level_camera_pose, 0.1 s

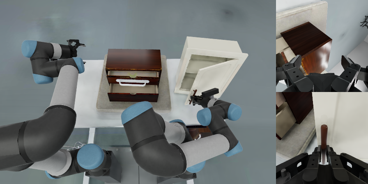R 357 878 504, -33 67 66, 92 8 38, 11. L -306 687 680, 59 63 51, 2 -64 77, 85. Camera 1050, 1 85 53, 100 -1 0
R589719376467567566592508538011 L424672420559563551502436577085

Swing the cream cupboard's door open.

R596718367455566560584509553000 L423672420559563551502436577085
